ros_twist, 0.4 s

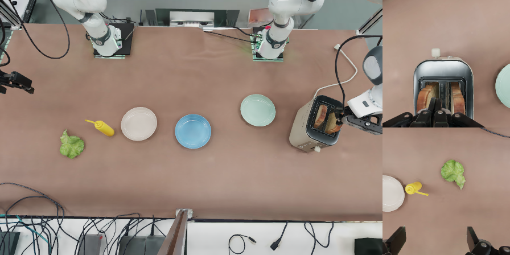R 563 -562 460, -4 -5 -100, 4 -100 5, 84. L 595 642 295, 3 8 -100, -41 -91 -9, 0. Camera 873 28 1045, -31 0 -95, -1 100 0

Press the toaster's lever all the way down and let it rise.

right_twist: {linear: {x: 0.000, y: 0.000, z: 0.000}, angular: {x: 0.00, y: 0.00, z: 0.00}}
right_gripper: {position: 0.084}
left_twist: {linear: {x: 0.127, y: -0.018, z: -0.110}, angular: {x: 0.09, y: 0.14, z: 0.02}}
left_gripper: {position: 0.000}
